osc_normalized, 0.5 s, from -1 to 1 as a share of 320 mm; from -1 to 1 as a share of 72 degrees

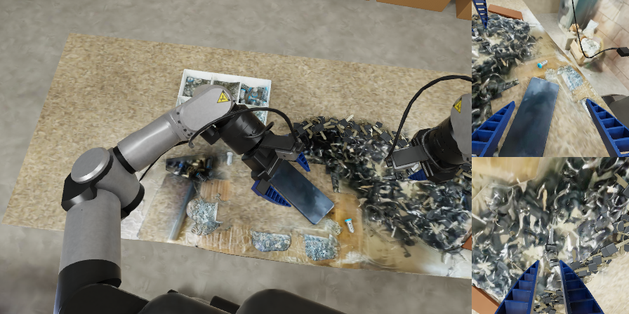R 519 -274 81, 0 0 -100, 87 50 0, 28. L 380 -12 100, -25 -82 -51, -97 20 15, 102. Camera 129 62 845, 34 10 -94, 33 -94 2

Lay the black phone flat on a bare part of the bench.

[0.000, 0.000, 0.000, 0.000, 0.000, 0.000, 0.47, -0.005, -0.074, -0.046, 0.242, -0.141, -0.156, -1.00]
